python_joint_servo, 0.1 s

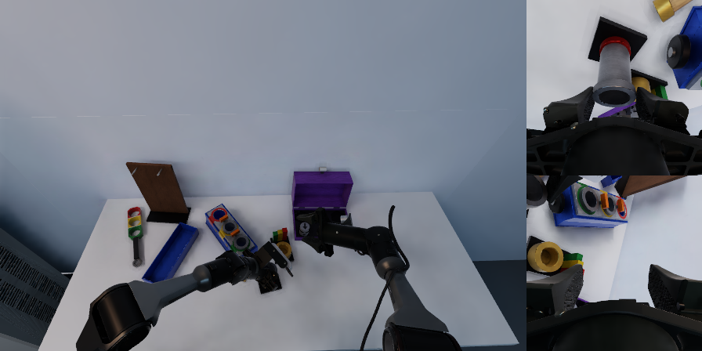R joints -10 84 -52 70 55 5, 348 -185 224, 50 69 -52, 53 23 82, 65. L joints -52 108 -71 -5 23 6, 281 -82 96, 31 -44 -84, 82 58 0, 52. Camera -60 -53 916, 67 -2 -74, -3 -100 0
right.servo_j([-0.167, 1.472, -0.910, 1.217, 0.966, 0.081])
right.gripper.move(0.065)
left.servo_j([-0.902, 1.886, -1.239, -0.087, 0.404, 0.102])
left.gripper.move(0.052)

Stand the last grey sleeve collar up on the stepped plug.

right.gripper.move(0.066)
left.servo_j([-0.902, 1.887, -1.238, -0.088, 0.402, 0.102])
left.gripper.move(0.074)
